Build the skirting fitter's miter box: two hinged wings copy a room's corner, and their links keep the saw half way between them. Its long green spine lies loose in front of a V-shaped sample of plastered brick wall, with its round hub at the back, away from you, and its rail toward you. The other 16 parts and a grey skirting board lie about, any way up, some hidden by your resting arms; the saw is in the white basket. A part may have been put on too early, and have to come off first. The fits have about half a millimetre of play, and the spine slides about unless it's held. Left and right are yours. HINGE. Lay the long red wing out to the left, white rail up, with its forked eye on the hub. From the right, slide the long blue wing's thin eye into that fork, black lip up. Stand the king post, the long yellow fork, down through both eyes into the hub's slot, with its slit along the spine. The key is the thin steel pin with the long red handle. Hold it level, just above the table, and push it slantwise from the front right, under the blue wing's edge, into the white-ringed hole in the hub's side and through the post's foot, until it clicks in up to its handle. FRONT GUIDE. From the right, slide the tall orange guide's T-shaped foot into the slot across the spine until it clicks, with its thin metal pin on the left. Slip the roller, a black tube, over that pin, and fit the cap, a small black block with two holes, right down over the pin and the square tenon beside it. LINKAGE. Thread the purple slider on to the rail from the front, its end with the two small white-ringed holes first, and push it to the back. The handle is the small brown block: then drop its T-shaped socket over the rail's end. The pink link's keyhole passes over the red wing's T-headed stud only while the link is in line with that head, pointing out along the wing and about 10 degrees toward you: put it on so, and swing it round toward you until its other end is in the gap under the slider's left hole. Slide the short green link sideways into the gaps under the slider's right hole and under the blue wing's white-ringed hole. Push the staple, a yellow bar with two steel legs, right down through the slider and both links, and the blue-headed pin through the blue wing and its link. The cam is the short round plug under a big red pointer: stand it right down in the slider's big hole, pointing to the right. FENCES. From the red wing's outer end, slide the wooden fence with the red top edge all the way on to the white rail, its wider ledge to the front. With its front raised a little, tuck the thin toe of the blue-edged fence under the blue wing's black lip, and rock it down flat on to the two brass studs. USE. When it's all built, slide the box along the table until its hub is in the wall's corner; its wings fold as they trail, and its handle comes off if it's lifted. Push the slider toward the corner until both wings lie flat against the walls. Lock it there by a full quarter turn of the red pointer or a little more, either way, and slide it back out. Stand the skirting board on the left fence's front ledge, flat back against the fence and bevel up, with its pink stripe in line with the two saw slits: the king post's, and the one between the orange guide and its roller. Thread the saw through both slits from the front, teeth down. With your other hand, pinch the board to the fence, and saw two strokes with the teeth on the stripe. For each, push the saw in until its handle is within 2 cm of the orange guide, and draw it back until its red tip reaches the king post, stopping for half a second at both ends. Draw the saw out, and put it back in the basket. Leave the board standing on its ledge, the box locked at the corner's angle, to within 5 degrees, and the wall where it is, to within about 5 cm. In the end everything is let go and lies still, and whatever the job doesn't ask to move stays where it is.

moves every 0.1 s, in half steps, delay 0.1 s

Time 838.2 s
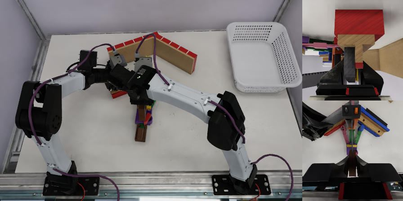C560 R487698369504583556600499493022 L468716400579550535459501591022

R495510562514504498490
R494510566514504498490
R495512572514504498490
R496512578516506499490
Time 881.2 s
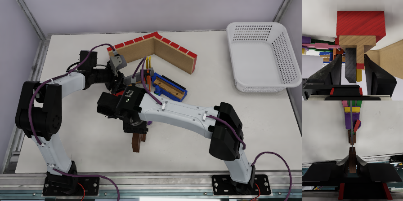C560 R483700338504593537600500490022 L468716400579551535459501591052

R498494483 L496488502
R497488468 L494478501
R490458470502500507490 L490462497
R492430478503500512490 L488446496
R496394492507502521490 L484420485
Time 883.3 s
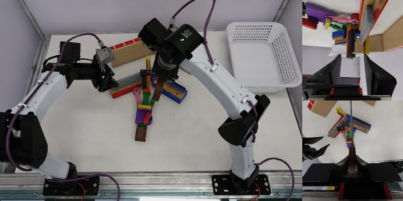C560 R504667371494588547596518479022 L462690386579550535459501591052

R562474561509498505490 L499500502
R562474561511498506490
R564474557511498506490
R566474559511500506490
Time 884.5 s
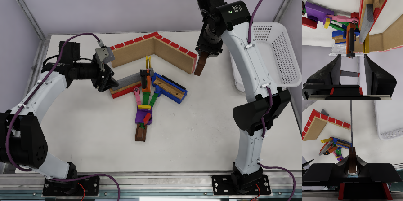C560 R543666396505587549595512469022 L462689386579550535459501591052

R578484543513498500490
R578486540513498500490
R580490537511498499490
R581492535510498500490
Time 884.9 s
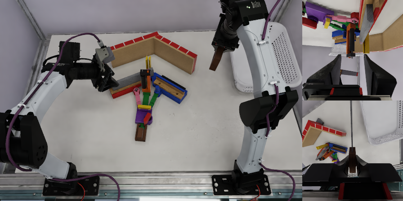C560 R555665400508586550594510467022 L462689386579550535459501591052

R583496536508498499490
R583500534508498499490
R583502534508498496490
R583506536508498496490
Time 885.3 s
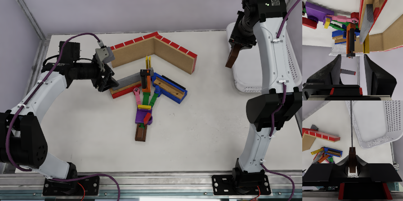C560 R571665403513586550593508463022 L462689386579550535459501591052

R583512536507498498490
R586518536504498498490
R586520536504496498490
R584524535504496498490
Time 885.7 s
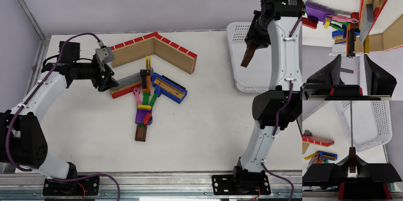C560 R586667404517586548592504461022 L462689386579550535459501591052

R583524534504496498490
R583524534504496498490
R568542540499496502490
R552560548495496504490
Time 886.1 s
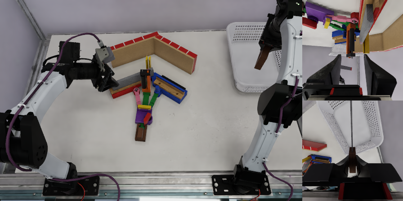C560 R599672405519588544591501459022 L462689386579550535459501591052

R536570548492494507490
R521580544489494507490
R513580543490494510490
R508580539490496510490
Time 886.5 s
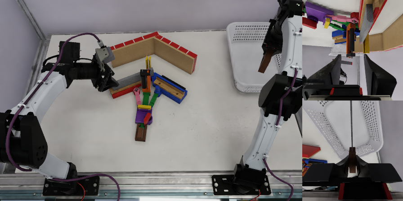C560 R605683409518591536591498459022 L462689386579550535459501591052

R509578535494498508490
R506576525497498508490
R504566521501498506490
R504558518504498505490
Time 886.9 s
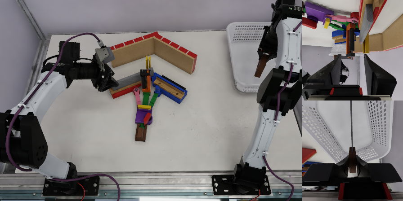C560 R606697412515595528592497460022 L462689386579550535459501591052

R504544521506498505490
R504534521509498505490
R504526518512500504490
R503524515509500505490
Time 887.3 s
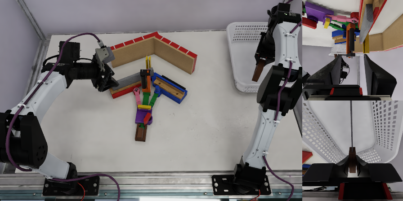C560 R606705413515596526592496460022 L462689386579550535459501591052

R501518511509500505490
R502506514513500503490
R503510512512500504490
R501506508512500504490
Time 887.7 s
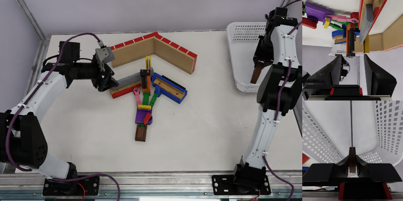C560 R606710413515596525592496460022 L462689386579550535459501591052

R501490511513500503490
R501484511513500503490
R503478510513500503490
R501478508512500504490
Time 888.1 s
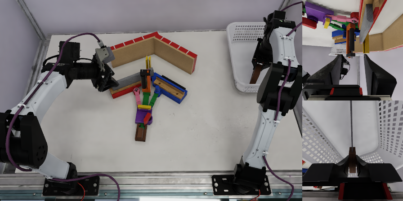C560 R606713413515596525592496460022 L462689386579550535459501591052

R502478507512500504490
R501478506512500504490
R502478504510500503490
R500480503509500502490
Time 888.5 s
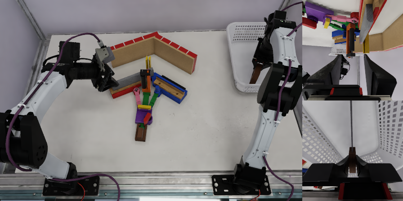C560 R606712414514596526592497460022 L462689386579550535459501591052

R499486504507498501490
R498498503
R497506500
R500510500
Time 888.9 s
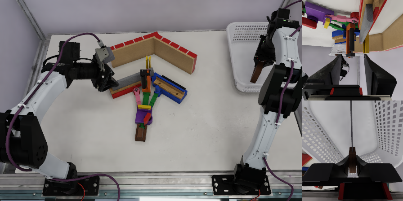C560 R606709414514594531592500460022 L462689386579550535459501591052

R500508500
R501508498
R500508500
R500508500
R500508500
R500508500
R500508500
R502520507500500500490
R503534515504502498490
R503548512
R502552507500500500490
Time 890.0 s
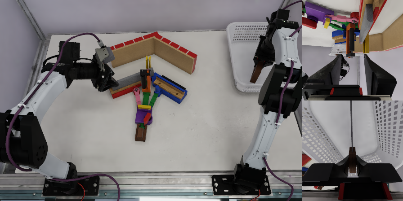C560 R607710415514594532592500461022 L462689386579550535459501591052

R501534506
R501522508
R501524506
R500526500499500502490
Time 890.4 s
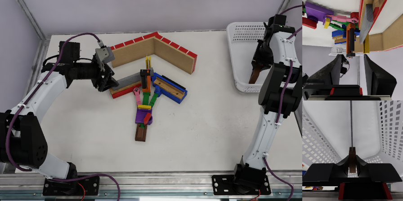C560 R607716415514594531592500461022 L462689386579550535459501591052

R500522500
R500518503
R500520500497500500490
R500522497
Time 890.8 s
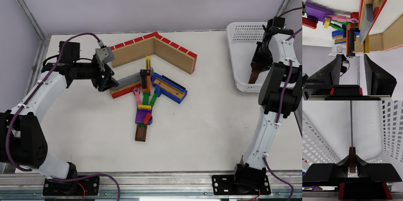C560 R607718415513594531592500461022 L462689386579550535459501591052

R500518497
R500520497
R500520497
R498518496
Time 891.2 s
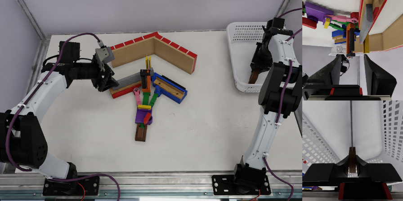C560 R606719415513594531592500461022 L462689386579550535459501591052

R500516497
R498516499
R498514499
R498512499
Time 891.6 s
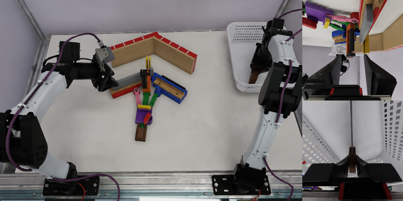C560 R606720414513594531592500461022 L462689386579550535459501591052

R498508499
R498504499
hold
hold
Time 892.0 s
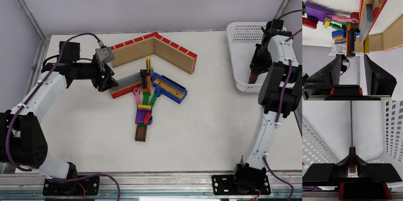C560 R606721414513594530592500461022 L462689386579550535459501591052

R501502498500502500523
R501502498500502500523
R500502500500502500522
R498502496
R498502496
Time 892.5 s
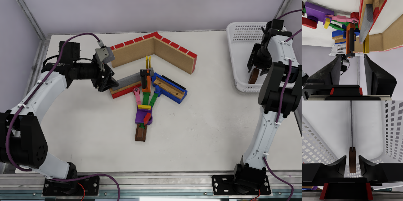C560 R607721415513594531592500461044 L462689386579550535459501591052

R499502494
hold
R500490497 L474490498496484505500
R498478499 L448480495491470508500
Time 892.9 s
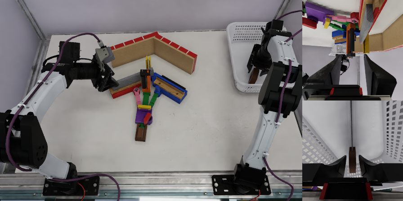C560 R606721414513594530592500461044 L462689386579550535459501591052

R500460500 L425472490489456511500
R501442498 L412462480487448513500
R500416500 L411460471486444512500
R500404497 L412468467483442509500
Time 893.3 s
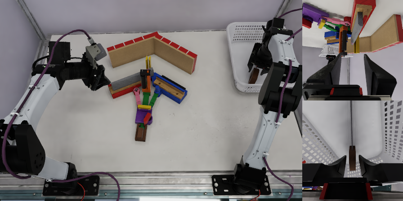C560 R606718414513594530592500461044 L452685386570554547444500583052

R493398479 L419480465481444508500
R488398466 L427488464482448507500
R484406455493500502500 L436492465484454505500
R461410462498494503540 L441492465485456503500
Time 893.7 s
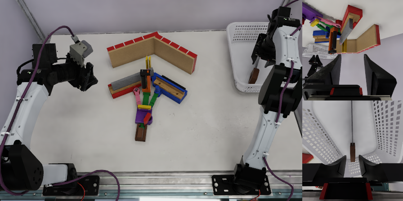C560 R606706414513594531592500460044 L441680382555558560426501567052

R437412477503488502540 L440490466486456505500
R414418484506482505532 L443490463488456503500
R396420493511478506507 L442488460489456504500
R392418500515476507500 L441490459490456503500
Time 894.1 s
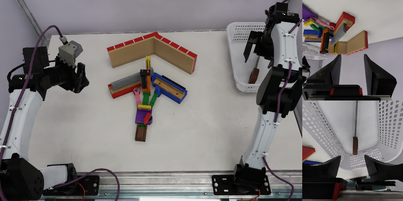C560 R602702412511595528593499463085 L434678379544561566416502554052

R396420500517478508500 L443490459490456503500
R427432497515486507500 L456496469490466503500
R427438497512486507500 L460496467490466503500
R422442496514484508500 L457496464492466501500
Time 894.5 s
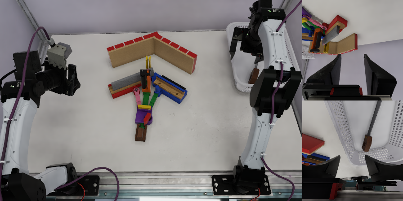C560 R585697413505595532597504476088 L426676374530563571407502537052

R406442493514480508500 L449490458493460502500
R421442494514482508500 L459490465496468502500
R418444492514482508500 L461492465496466502500
R419450490514482508500 L461496462494464501500
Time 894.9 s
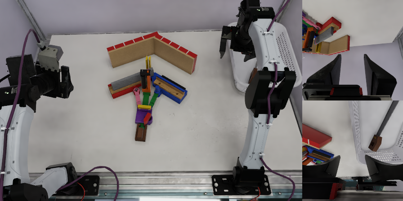C560 R574694414499594534599507485088 L421674370520564574403501524052

R407454489513480510500 L453496456494460501500
R422454490514484508500 L463494463494466501500
R417452489515482509500 L461494462496466502500
R419452488516482512500 L461496459494464501500
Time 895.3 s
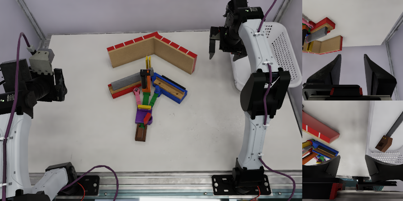C560 R563693412494594535599509493088 L416673365509565576401501511052

R410452486516480512500 L455492453497460500500
R423452491514484511500 L464494462497466500500
R419454488514482511500 L466494459497466500500
R419454483514482511500 L465498457497464500500
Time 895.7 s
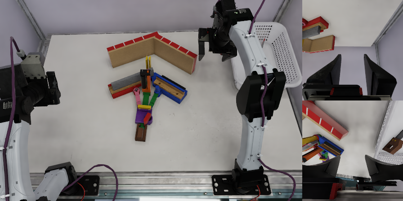C560 R553692411488593536599512501088 L412671360499565576400501498052

R407452479515480514500 L458496450497458500500
R426452481516482512500 L466496459499466502500
R422452477515482514500 L467496457499466502500
R423452476515482514500 L467498454497464500500
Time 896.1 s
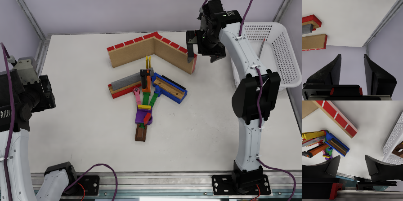C560 R540692408481592535598515512088 L408670355488564576401501483052

R411452471513478515500 L460500447497460500500
R426454475513482513500 L469500456497466500500
R422454470512480514500 L478500470497476500500
R423454466512482514500 L487504485497486500500
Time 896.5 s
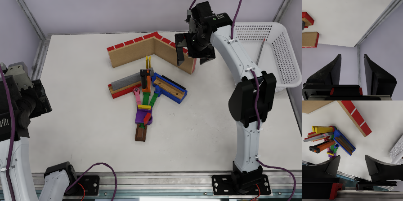C560 R529691405475590535596518521088 L404669349478563574404501470052

R415452460512478517500 L490502490497488500500
R429452465512482514500 L491502493497490500500
R427450464512480517500 L491502493497490500500
R427450461512480517500 L492500494499494502500
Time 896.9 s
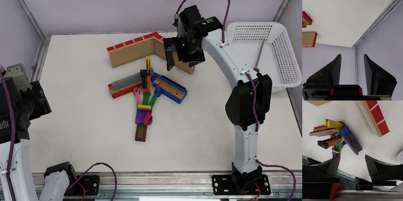C560 R519690400469589533593521530088 L404669348476564573406501467052

R418452452512478517500 L495498496
R431452459511482516500
R432452457511482516500
R441452462509484517500
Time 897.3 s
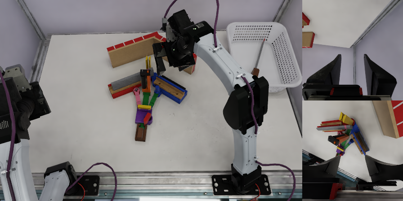C560 R509689394463588530589524539088 L403670347474564572406501465052

R442454458509484517500
R442452458508482516500
R448452460509484515500
R456452469509486515500
